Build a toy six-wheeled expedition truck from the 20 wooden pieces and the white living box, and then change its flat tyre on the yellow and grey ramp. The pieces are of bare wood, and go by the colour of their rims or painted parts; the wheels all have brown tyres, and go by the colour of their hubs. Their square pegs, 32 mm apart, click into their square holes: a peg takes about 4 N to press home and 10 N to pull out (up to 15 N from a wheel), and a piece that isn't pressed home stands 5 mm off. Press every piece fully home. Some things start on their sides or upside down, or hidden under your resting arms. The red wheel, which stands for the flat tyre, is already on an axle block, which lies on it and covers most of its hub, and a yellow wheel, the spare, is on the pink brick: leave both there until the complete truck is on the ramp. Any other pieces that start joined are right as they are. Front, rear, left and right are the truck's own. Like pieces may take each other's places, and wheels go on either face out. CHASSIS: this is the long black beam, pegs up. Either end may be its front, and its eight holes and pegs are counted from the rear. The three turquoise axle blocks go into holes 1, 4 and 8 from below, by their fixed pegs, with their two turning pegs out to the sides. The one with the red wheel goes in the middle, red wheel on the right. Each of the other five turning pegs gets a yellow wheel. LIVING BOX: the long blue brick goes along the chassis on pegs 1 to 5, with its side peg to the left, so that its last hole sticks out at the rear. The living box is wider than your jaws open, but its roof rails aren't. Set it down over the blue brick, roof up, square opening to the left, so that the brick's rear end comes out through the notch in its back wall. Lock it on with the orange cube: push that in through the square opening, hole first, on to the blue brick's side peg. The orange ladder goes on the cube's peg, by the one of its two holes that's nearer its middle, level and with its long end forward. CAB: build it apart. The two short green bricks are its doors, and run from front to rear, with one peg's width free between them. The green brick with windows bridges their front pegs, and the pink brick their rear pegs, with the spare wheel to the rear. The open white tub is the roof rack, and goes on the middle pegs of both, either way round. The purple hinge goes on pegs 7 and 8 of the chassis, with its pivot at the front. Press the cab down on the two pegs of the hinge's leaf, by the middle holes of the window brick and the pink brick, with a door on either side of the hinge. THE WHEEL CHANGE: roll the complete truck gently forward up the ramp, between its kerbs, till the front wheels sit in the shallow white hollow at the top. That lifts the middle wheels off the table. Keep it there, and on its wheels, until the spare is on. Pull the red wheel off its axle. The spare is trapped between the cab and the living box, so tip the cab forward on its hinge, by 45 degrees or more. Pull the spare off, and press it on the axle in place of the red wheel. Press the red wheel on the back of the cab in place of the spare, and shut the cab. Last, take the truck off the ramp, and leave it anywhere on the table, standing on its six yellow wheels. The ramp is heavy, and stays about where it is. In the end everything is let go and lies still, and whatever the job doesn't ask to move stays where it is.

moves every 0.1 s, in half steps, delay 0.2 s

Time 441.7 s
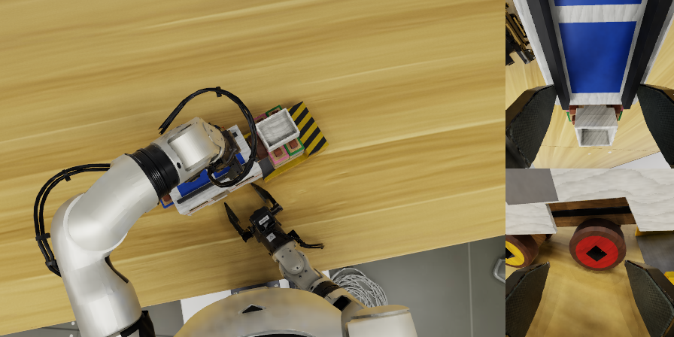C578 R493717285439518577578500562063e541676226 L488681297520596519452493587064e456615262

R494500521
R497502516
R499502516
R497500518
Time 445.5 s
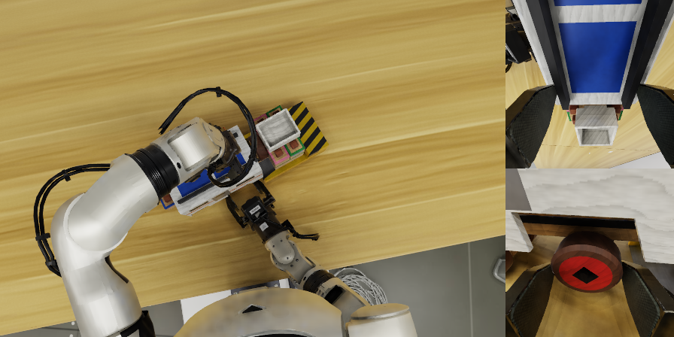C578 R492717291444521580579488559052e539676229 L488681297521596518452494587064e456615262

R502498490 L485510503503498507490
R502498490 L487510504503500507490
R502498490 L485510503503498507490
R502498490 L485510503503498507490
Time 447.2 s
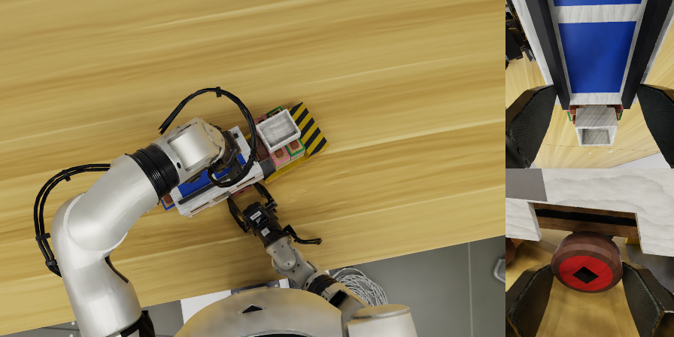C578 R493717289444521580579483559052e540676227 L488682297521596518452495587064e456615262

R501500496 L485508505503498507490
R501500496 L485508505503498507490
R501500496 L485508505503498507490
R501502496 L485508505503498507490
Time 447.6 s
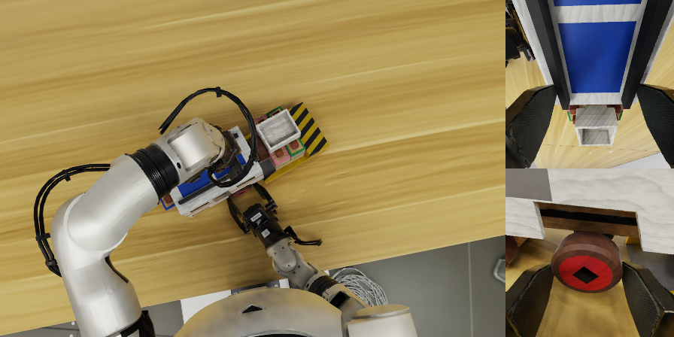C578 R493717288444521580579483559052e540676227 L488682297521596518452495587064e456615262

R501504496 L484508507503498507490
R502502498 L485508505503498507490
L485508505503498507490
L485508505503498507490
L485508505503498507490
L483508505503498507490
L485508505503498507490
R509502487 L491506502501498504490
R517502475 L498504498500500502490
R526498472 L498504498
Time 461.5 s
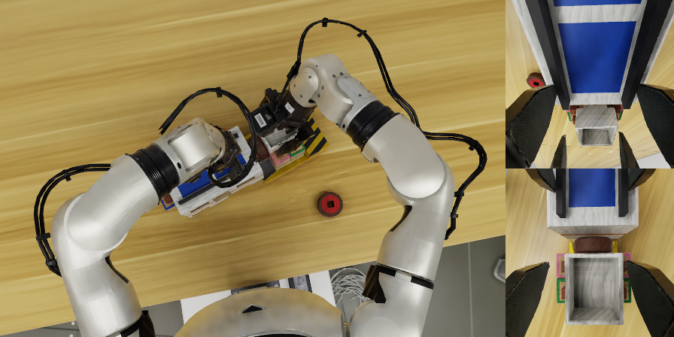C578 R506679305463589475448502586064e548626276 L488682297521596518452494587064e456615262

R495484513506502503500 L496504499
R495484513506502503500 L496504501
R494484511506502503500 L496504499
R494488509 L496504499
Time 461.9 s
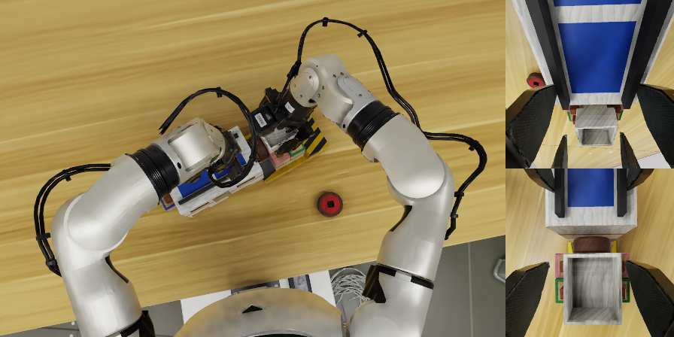C578 R506678306462589476448502586064e548626276 L488682297521596518452494587064e456615262

R497492506 L496504499
R499496504 L496504499
L496504499
L496504499
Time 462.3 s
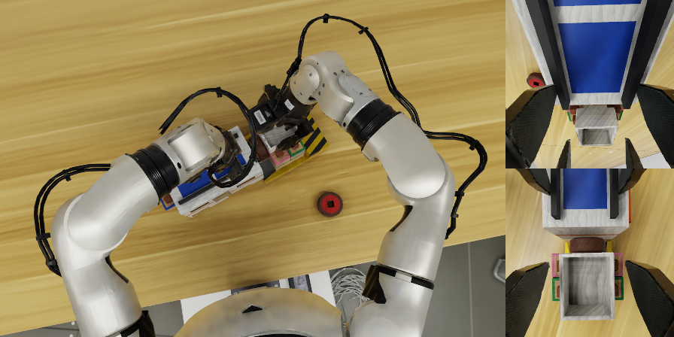C578 R505677306461589477449500586064e548625276 L488682297521596518452494587064e456615262

L496504499
L496504499
R498514498 L496504499
R499524496500498502500 L496504499
R499532494 L496504499
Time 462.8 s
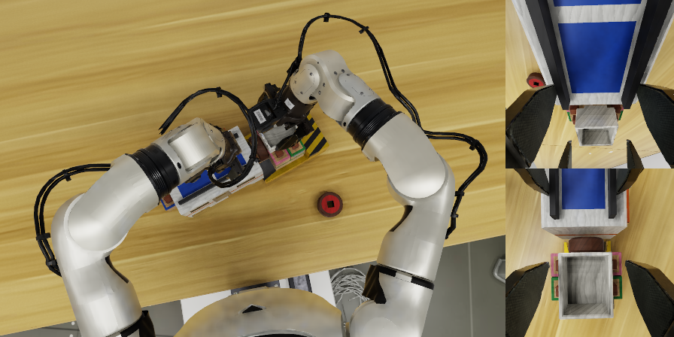C578 R505677307461589478449499586064e548626276 L488682297521596518452494587064e456615262

R499522494 L496504499
R501520496 L496504501
R501520496 L496504499
R503524496 L496504499
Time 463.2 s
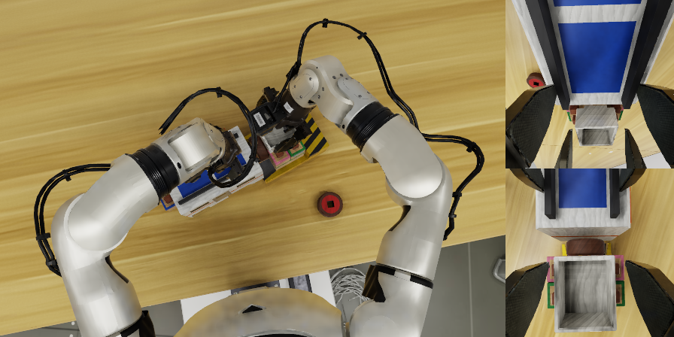C578 R504680307459589478449498586064e548627276 L488682297521596518452494587064e456615262

R503524496 L496504499
R503524496 L496504499
R503522496 L496504499
R503518494 L496504499
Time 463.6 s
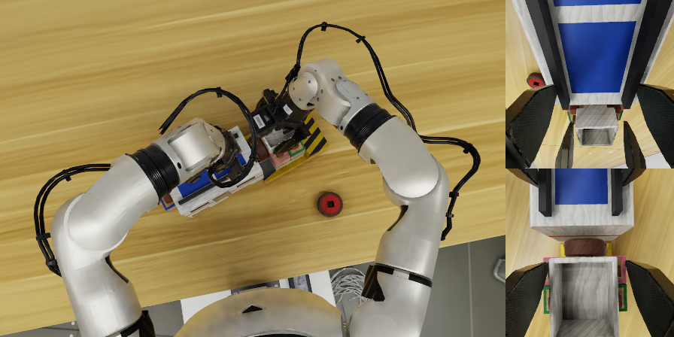C578 R504683307459589478449498586064e548629276 L488682297521596518452494587064e456615262

R503512494 L496504499
R503510494 L496504499
R503510494 L496504499
R503510494 L496504499
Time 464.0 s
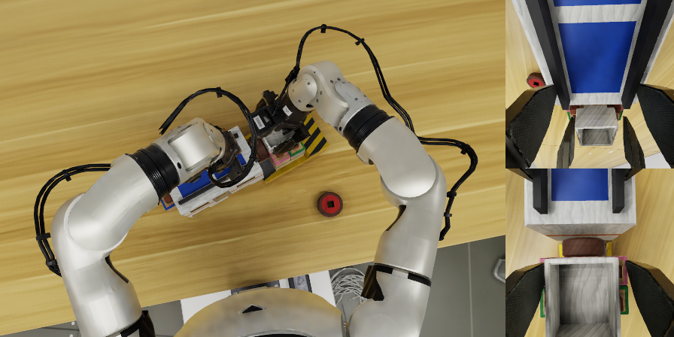C578 R504684307459589478449498586064e547630276 L488682297521596518452494587064e456615262

R503510494 L496504499
R503506494 L496504499
R501504496 L496504499
L496504499
L496504499
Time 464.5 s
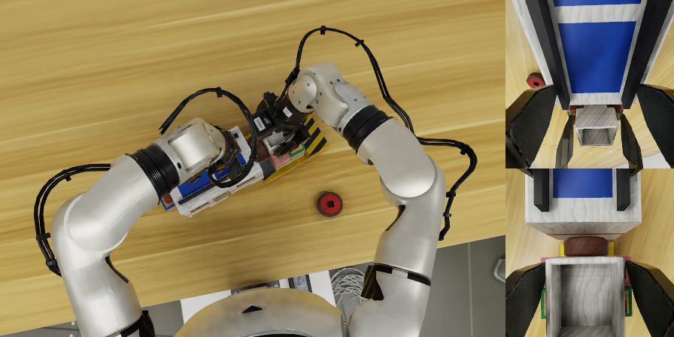C578 R504685306460589477448499586064e547630276 L488682297521596518452494587064e456615262

L496504499
L496504499
L496504499
R500500500500500502495 L496504499
R500500500500500502495 L496504499
R500498502500500500495 L496504499
R500498502500500500495 L496504499
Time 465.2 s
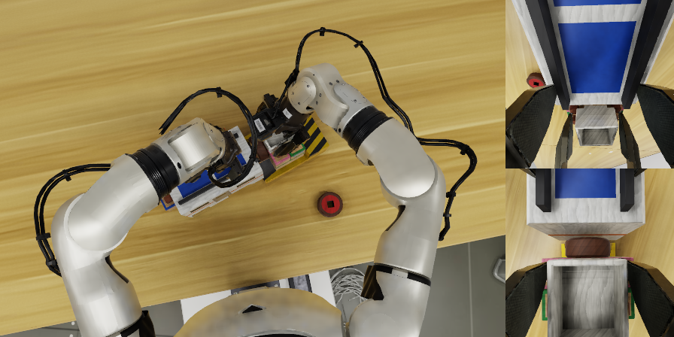C578 R504686306460589476448499585060e547630276 L488682297521596518452494587064e456615262

R500498502500500500495 L496504499
R498498502500500500495 L496504501
R498498502500500500495 L496504501
R498498500500500500495 L496504499
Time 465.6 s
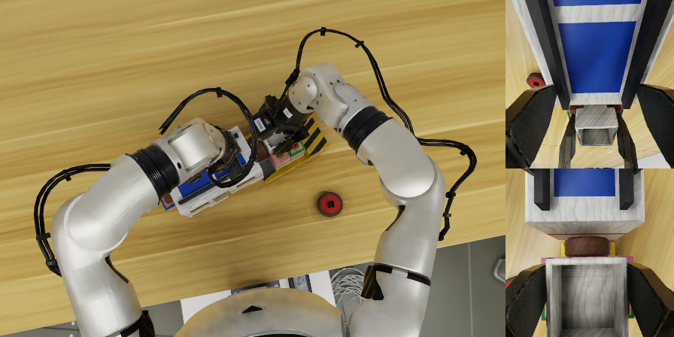C578 R505686306460589477448499586054e547630276 L488682297521596518452494587064e456615262

R500498500500500500495 L496504497
R500498500500500500495 L496504499
R500498502500500500495 L496504499
R500498502502500500508 L496504499
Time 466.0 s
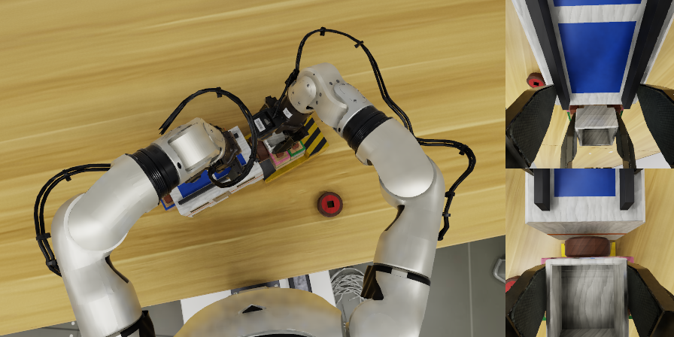C578 R505686306460589477448499586052e547630276 L488682297521596518452494587064e456615262

L496504499
L496504499
L496504499
L496504499
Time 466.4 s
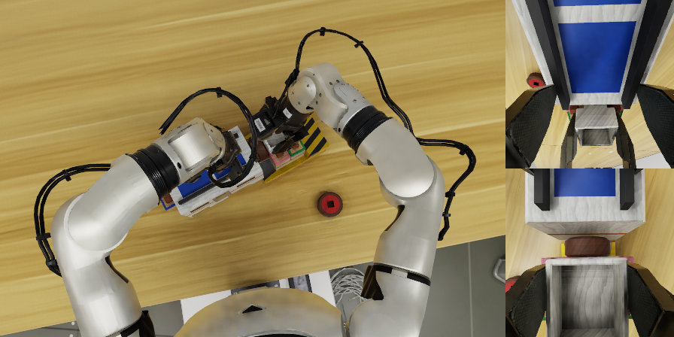C578 R505686306460589477448499586052e547630276 L488682297521596518452494587064e456615262

L496504499
L496504499
L496504499
L496504499
L496504497
L496504497
L496504499
L496504501
R517488509503500493500 L496504501
R533480519509500485500 L496504499
R546480525510500480500 L496504497
R552486528512502478500 L496504497
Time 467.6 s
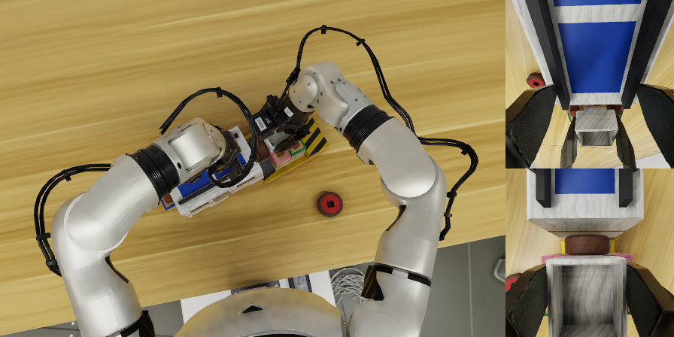C578 R506684307462590478448499585052e547629276 L488682297521596518452494587064e456615262

R557496531513502476500 L496504499
R561502532513504476500 L496504501
R561512534513504476500 L496504499
R565520535513504474500 L496504499
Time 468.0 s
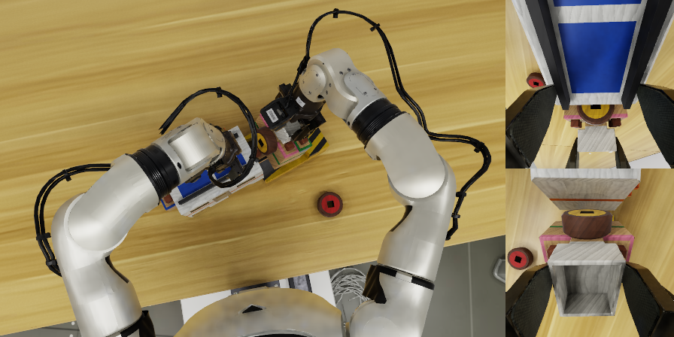C578 R514680311473595484447499585052e548626276 L489682297521596518452494587064e456615262

R563528532513504474500 L494504499
R557534529513504476500 L494502499
R539528520509502483500 L494502497
R533532517507502483500 L494502499
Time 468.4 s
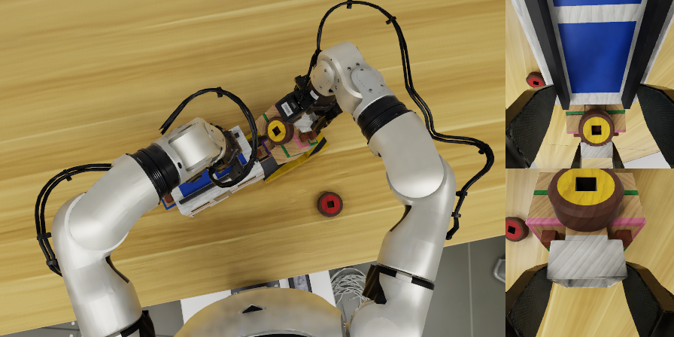C578 R523682316486599491447500585052e548625276 L489682297521596518452494588064e456615262

R530534514507502485500 L494502499
R532536514507504485500 L494502499
R520526510506502489500 L494502499
R517524507504502491500 L494502499
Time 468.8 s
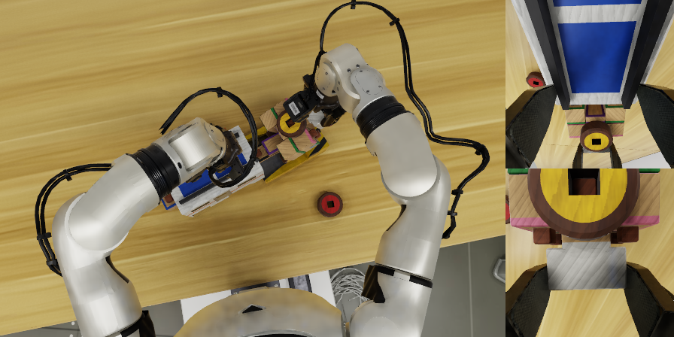C578 R529686320495600496448500585052e547627277 L489682297521596518452494588064e456615262

R517526507504502491500 L494502499
R519526508506502491500 L494502499
R513522505503502493500 L494502499
R513522505503502493500 L494502499
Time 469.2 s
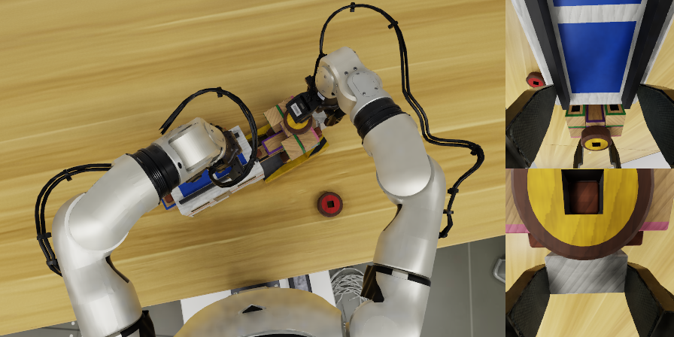C578 R530688321499600498448501585052e546628277 L489682297521596518452494587064e456615262

R515524505503502493500 L494502499
R515526505506502491500 L494502499
R513520505503502493500 L494502499
R512518502503502494500 L494502499
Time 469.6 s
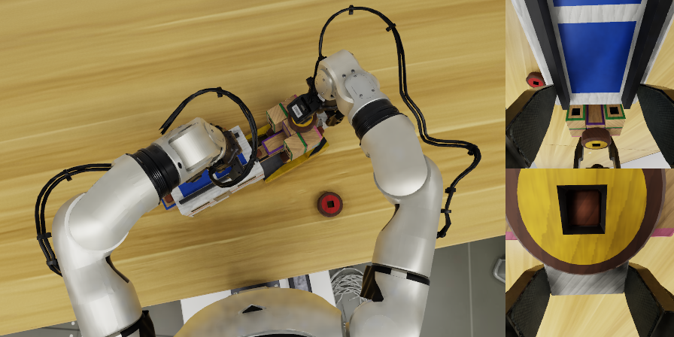C578 R531690321501600500448501585052e546629277 L489682297521596518452494587064e456615262

R510518502 L494502499
R510518502 L494502499
R510516502 L494502499
R510516502 L494502499
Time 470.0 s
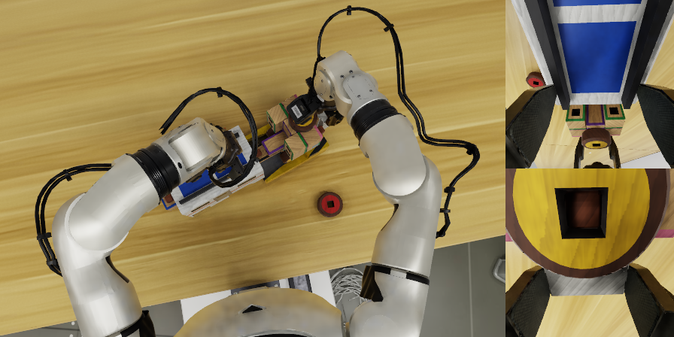C578 R531690321502600500447501585052e546629277 L489682297521596518452494588064e456615262

R510516500 L494502499
R510516502 L494502499
R510516502 L494502499
R510516502 L494502499
R510516500 L494502499
R510516502 L494502499
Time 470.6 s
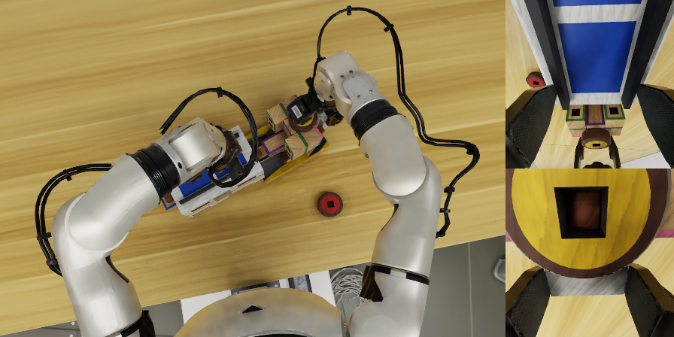C578 R531690321502600501447501585052e546629277 L489682297521596518452494588064e456615262

R510516500 L494502499
R510516502501502496521 L494502499
R510516500501502496521 L494502499
R513514496499504496511 L494502499
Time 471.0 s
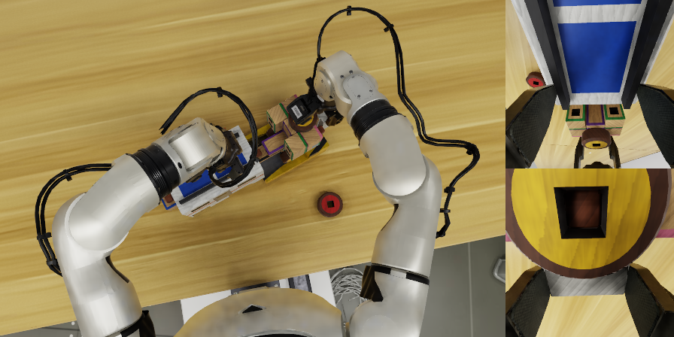C578 R531690322502600502447499585061e546630277 L489682297521596518452494588064e456615262

R509510494 L494502499
R505506497 L494502499
R502504498 L494502499
L494502499
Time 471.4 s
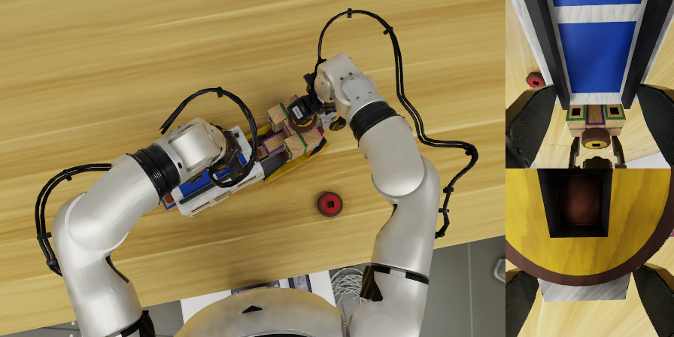C578 R532692322504600502448500586072e545630277 L489682297521596518452494588064e456615262

L494502499
L494502499
L494502499
L494502499
L494502499
L494502499
L494502499
L494502499
L494502499
L494502499
L494502499
L494502499
R500478500500500500491 L498500500500498502514
R500456500500500500491 L500498502502500500511
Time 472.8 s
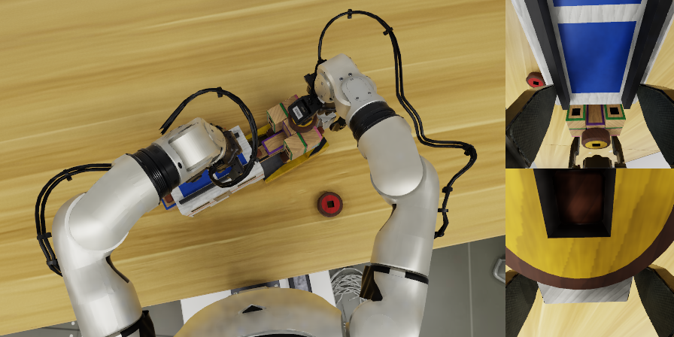C578 R533692322504600502449500586072e545630277 L489682297521596518452494588064e456615262

R498438500500500500494 L502498502500500498509
R496432499 L511492506503500494500
R491426496500506502500 L509492506
R487420493498514502500 L509494504
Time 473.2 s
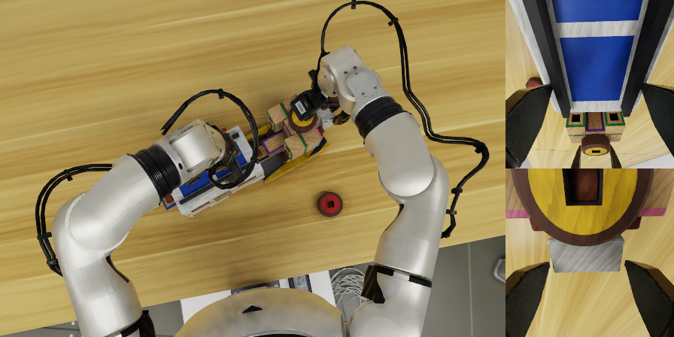C578 R534683322506600502449501586063e547625276 L487683296518597517452493587074e456616262

R485424493498516502500 L511492504
R481426490498522502500 L511492504
R480422488498528500500 L509494504
R480428488496530499500 L507494503
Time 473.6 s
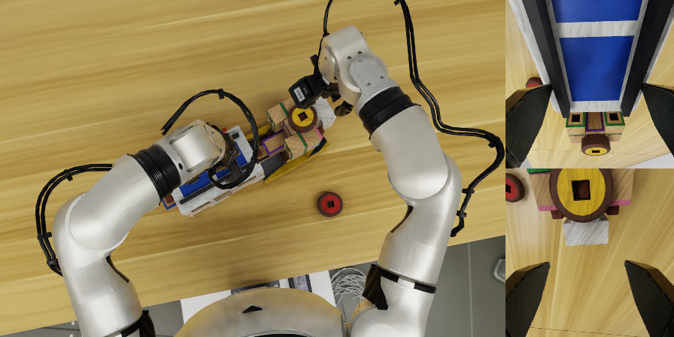C578 R532670321507600501456502590063e546618276 L487682296518597518452493587074e456616262

R478440488496536499500 L505494505
R478448488496542499500 L502496502
R476472485496546497500 L499496504
R479494484495548495500 L500496502
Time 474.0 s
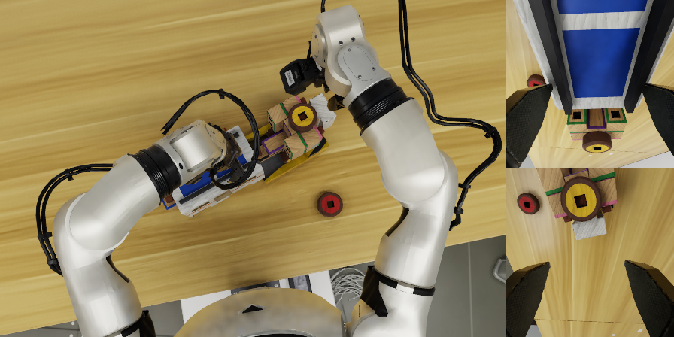C578 R529660320508600498472504596063e542613276 L488682296520596518452494587074e456616262

R479528484495548495500
R482544486497546495500
R491538492498534498500
R494534497500524498500
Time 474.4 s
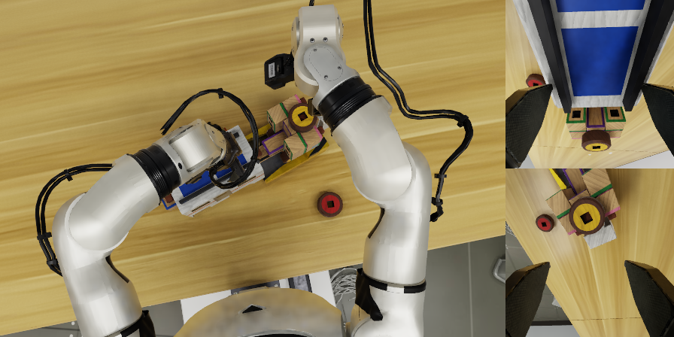C578 R524661316510599492498509600063e535613276 L488682297520596518452494587074e456616262

R496532499500518498500
R494534497500516498500
R496526499502514498500
R496522499502512498500
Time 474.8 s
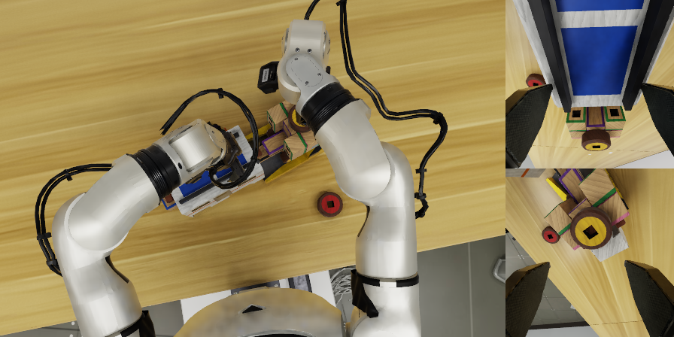C578 R523669315511599489514510599063e531618277 L488682297520596518452494587074e456615262

R496518501502508500500e484502499
R498514502500508500500e486502499
R502514500500508500500
R502512502502508498500
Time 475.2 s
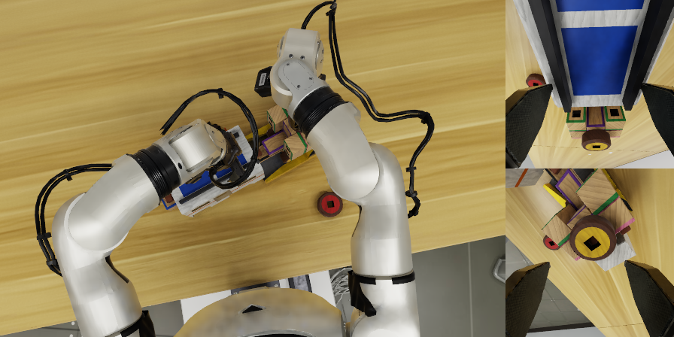C578 R522672314510599488519510598063e529620277 L488682297520596518452494587074e456615262

R502512500500506498500
R502508502
R504502503
R506498503
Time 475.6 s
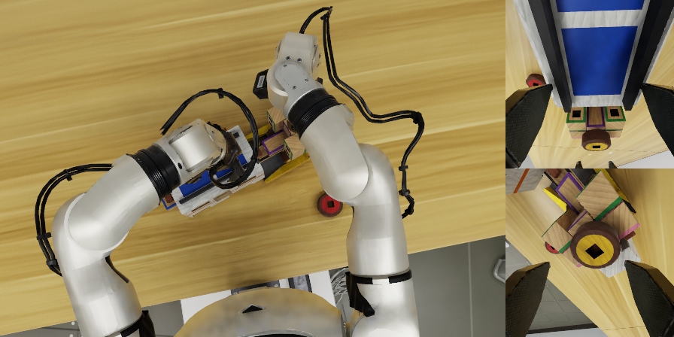C578 R521675314510599487522510597063e528621277 L488682297520596518452494587074e456615262

R506498503
R506498503
R506498503
R504498501
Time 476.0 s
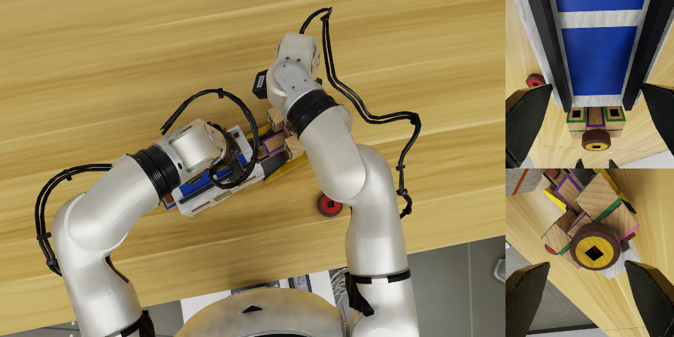C578 R521675314510599487522510597063e527622277 L488682297520596518452494587074e456615262

hold
hold
hold
hold
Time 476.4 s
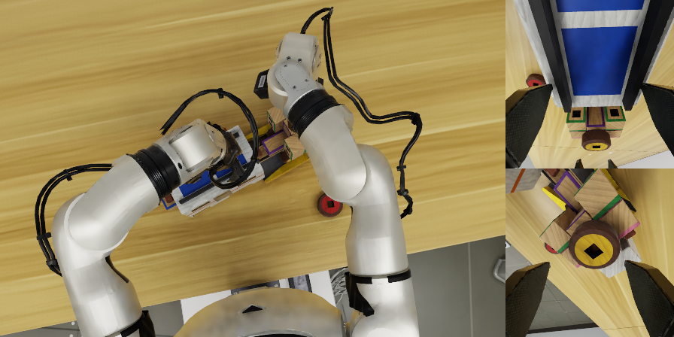C578 R522675314510599487522510597063e528622277 L488682297520596518452494587074e456615262

R504516503 L513486509503502494500
R507534503 L526470515507502487500
R506540503 L547478529513500474500
R500534502 L562492536517500467500
R496520501 L548500527513500474500
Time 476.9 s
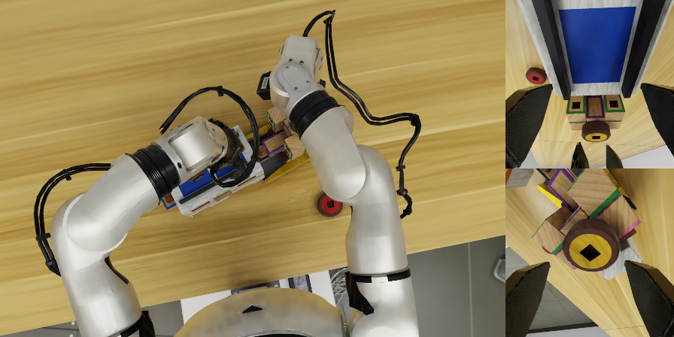C578 R523678314511599488523510597063e528623277 L491679298525595520452494588074e456615262

R496516501 L545500529512502478500
R496516499 L543502529512500480500
R496516499 L541504528514500480500
R496514499 L532500524511500484500
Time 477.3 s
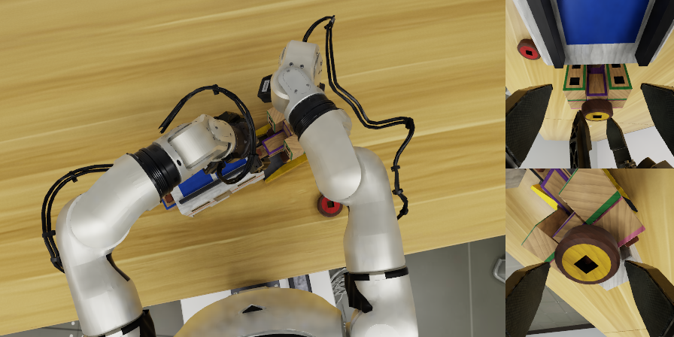C578 R523682315511599488523509597063e527626277 L500680302539588526451496587074e456618263

R498510500 L527504519508500489500
R498506498 L521506516505500493500
R498504498 L518508512
R496504497 L514508511
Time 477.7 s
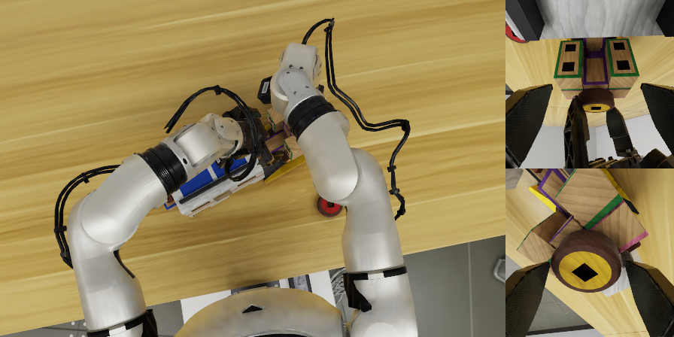C578 R523683315511599488523509597063e527627277 L505681306547583531451495587074e458622264

R496502497 L514508511
L512510510
R498504498 L510510510
L505508507
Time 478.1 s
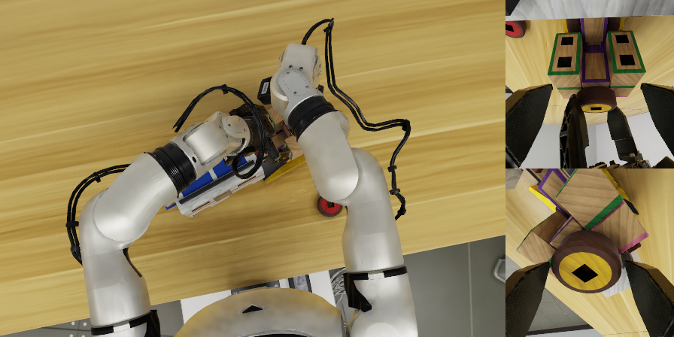C578 R523684315511599488522510597063e527627277 L508682308548582532450495587074e461624264

L501506504
L500506500
L500506498
L498504500
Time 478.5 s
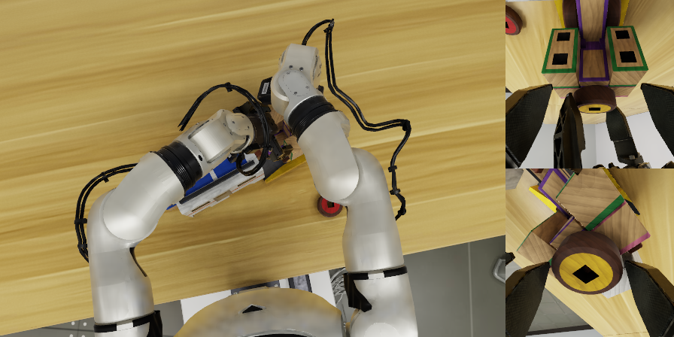C578 R523684315511599488523510597063e527627277 L509682309548582532450495587074e462625265

L500504498
L500504500
hold
hold
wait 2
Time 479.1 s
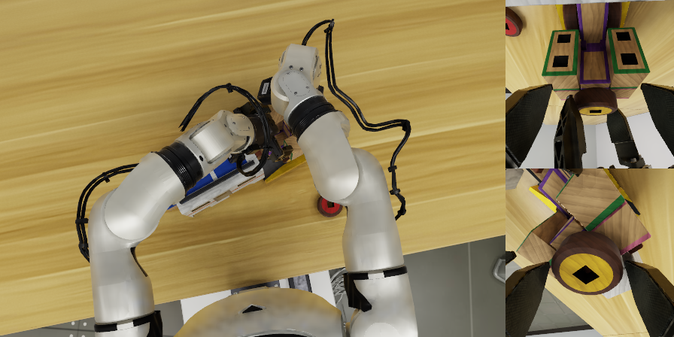C578 R523684315511599488523510597063e527628277 L509683309548582532450495587074e462625265

R500500500500502500460 L506502503499500496500
R500498500500502500460 L511502506
R500498500500500500460 L515502509499500494500
R500500500500500500460 L510500510
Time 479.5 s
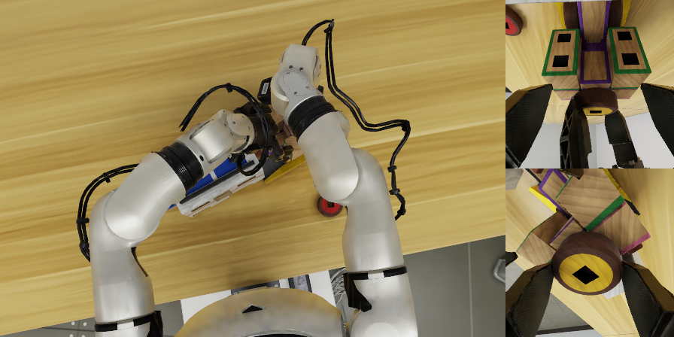C578 R523684315510599488523510597052e527628277 L510683309549581532451496587074e463626265

R500500500500500500460 L505506507
L501512504
L500514502
L500506502
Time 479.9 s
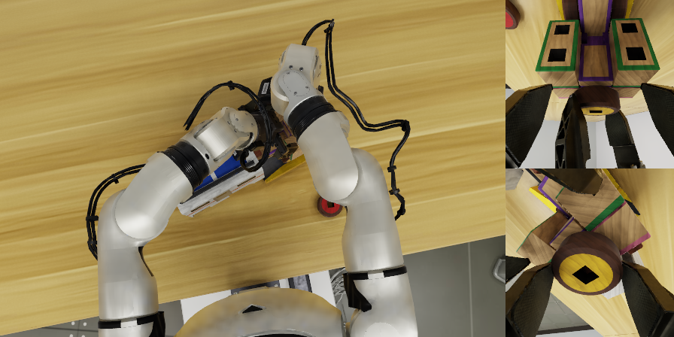C578 R523684315510599488523510597052e527628277 L512685310551580531450497587074e465627265

hold
hold
hold
hold
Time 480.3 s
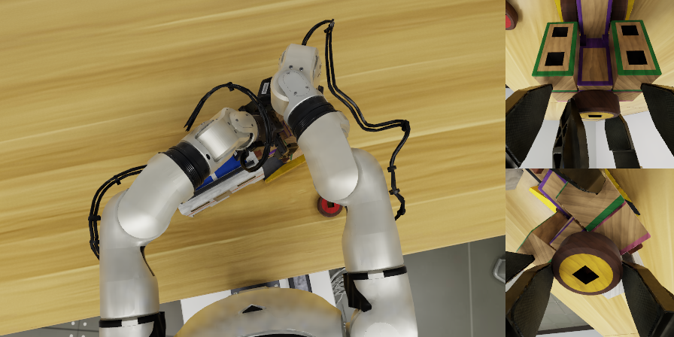C578 R523684315510599488523510597052e527628277 L512685310551580532450497587074e465628265

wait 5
L497508495498500502500
L495512493495500503500
L494518491495500505500
L490522488495498505500
R500494500 L492520488495500505500
R500490500 L494520489495500505500
R500486500 L492520490495498505500
R500482502 L492518490495498505500
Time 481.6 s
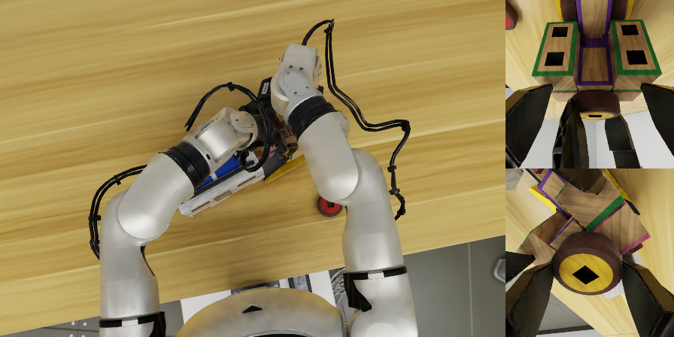C578 R523684315511599488522510597052e527628277 L512685311551580532451497587074e465628265

R500478502 L492518488495498505500
R500472502 L492520490495498505500
R500470502 L494518491495498503500
R500466502 L494518491495498503500
